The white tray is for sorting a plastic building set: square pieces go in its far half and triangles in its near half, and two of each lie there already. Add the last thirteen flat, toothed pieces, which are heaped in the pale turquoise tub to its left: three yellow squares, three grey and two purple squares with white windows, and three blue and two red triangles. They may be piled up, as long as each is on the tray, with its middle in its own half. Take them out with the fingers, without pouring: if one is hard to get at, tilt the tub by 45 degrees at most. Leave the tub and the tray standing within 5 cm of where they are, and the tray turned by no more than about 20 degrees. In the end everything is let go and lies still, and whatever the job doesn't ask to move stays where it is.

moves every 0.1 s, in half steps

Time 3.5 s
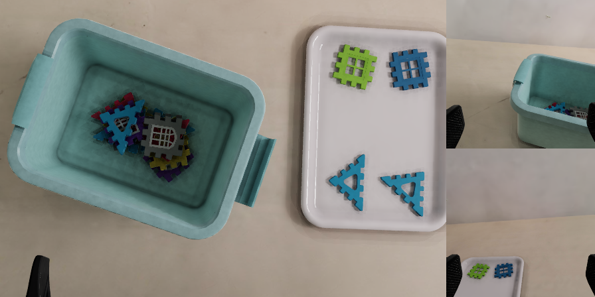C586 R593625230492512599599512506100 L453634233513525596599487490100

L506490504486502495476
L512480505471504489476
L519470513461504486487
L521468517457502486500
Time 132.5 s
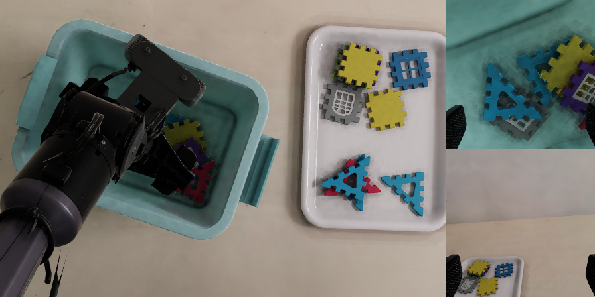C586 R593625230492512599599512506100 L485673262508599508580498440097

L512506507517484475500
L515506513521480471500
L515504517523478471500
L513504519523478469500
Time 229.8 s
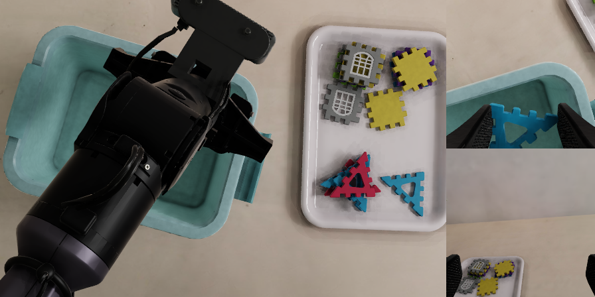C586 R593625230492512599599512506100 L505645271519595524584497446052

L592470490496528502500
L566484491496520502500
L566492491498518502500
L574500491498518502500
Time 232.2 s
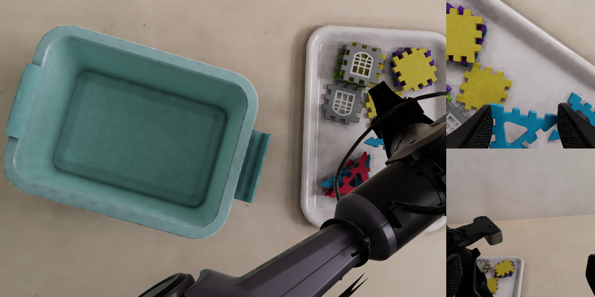C586 R593625230492512599599512506100 L567670261526595516555499417052

L530520491504502496500
L528516493504502496500
L526510495504502496500
L524504495504502496500
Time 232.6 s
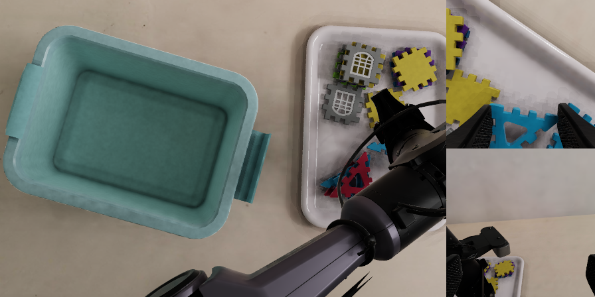C586 R593625230492512599599512506100 L569675260526595515555499416052

L524502495504502496500
L522500495504502496500
L522500495504502496500
L522500495504502496500
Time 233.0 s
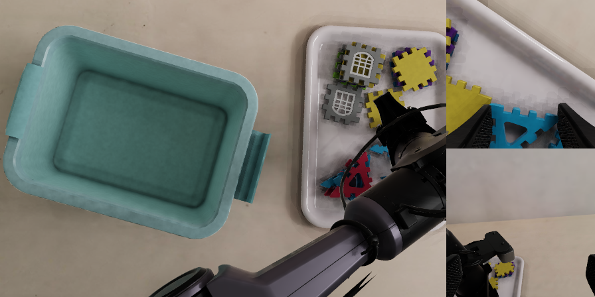C586 R593625230492512599599512506100 L571678259526595515554499416052

L518496495504502496500
L516490497504502496500
L514486497
L512486497
L510486498
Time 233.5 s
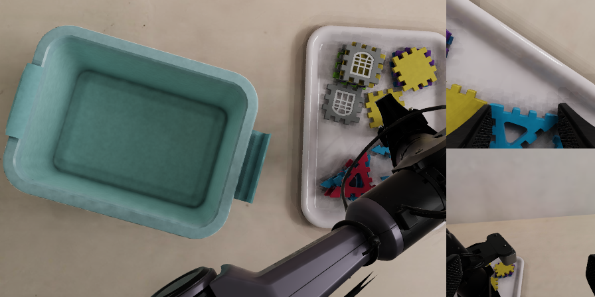C586 R593625230492512599599512506100 L571679259527595515554499416052

L510486498
L510488498
L506490500
L504490502
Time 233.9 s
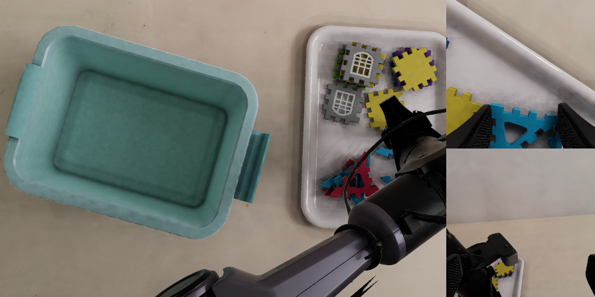C586 R593625230492512599599512506100 L572678258527595516553499415052

L502492502
L502492502
L500494502
hold
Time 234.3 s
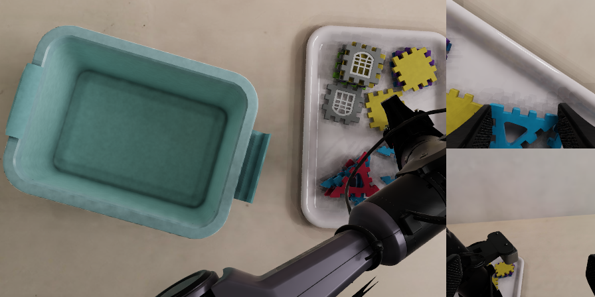C586 R593625230492512599599512506100 L573677259528595517553499415052

hold
hold
hold
hold
L498502500500500502525
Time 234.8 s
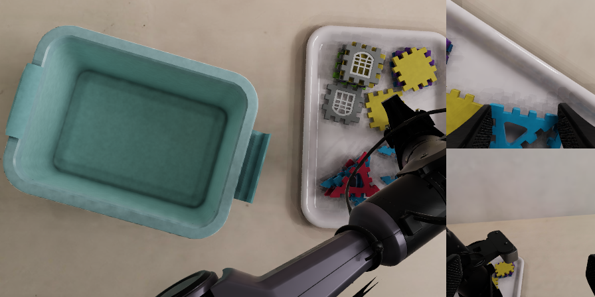C586 R593625230492512599599512506100 L573677259528595517553499415056

L498502500500500502525
L498502500500498500516
hold
hold
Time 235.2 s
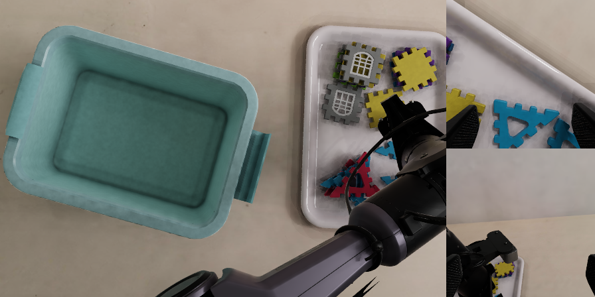C586 R593625230492512599599512506100 L573677259528595517554499416075

hold
hold
L494456496
L486412491
L465382480
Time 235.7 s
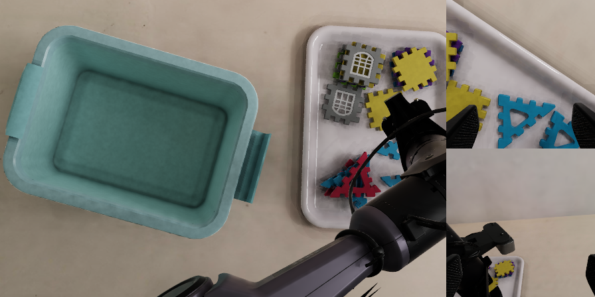C586 R593625230492512599599512506100 L572669258529594518554499416075

L446376466
L424396453
L409414444
L434452459
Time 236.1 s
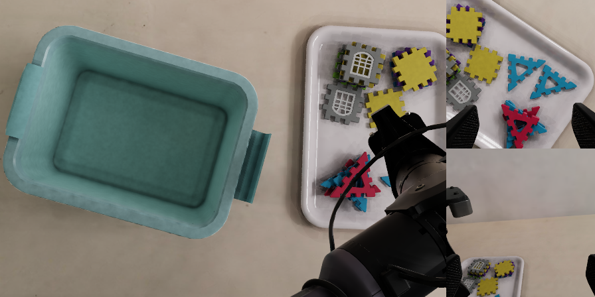C586 R593625230492512599599512506100 L560651252528594517554499416075

L469478479
L496496494
L500504498
L500504498
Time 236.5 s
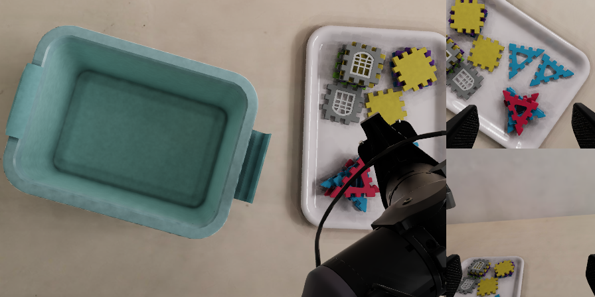C586 R593625230492512599599512506100 L558648250528594517554499416075

L500504500
hold
hold
hold
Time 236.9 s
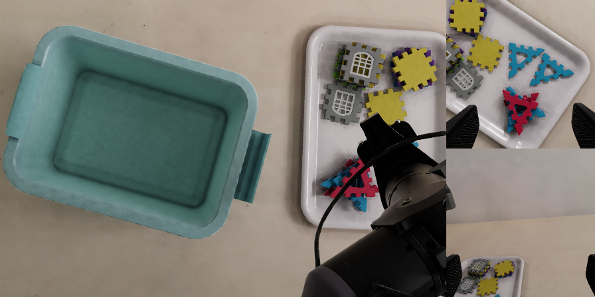C586 R593625230492512599599512506100 L558649250528594517554499416075

hold
hold
hold
hold
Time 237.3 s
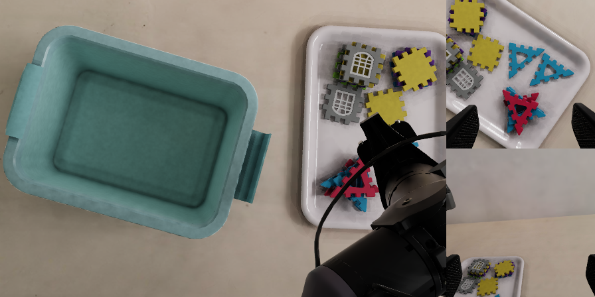C586 R593625230492512599599512506100 L558649250528594517554499416075

hold
hold
hold
hold
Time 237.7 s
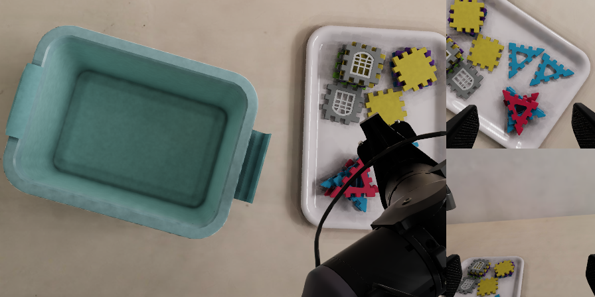C586 R593625230492512599599512506100 L558649250528594517554499416075

done
